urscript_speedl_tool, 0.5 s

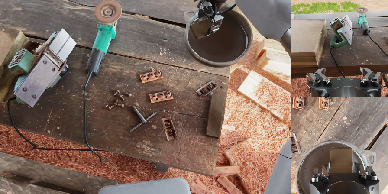R 205 738 562, 0 99 10, -38 -10 92, 60. L -474 731 113, 20 59 78, 97 2 -26, 88. Camera 885, 0 93 37, 100 0 0

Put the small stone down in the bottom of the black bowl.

speedl(in_tool([-0.092, -0.052, 0.176, 0.16, 0.08, -0.01]), a=5) # right
rq_move(125) # right
speedl(in_tool([0.000, 0.000, 0.000, 0.00, 0.00, 0.00]), a=5) # left
rq_move(0) # left
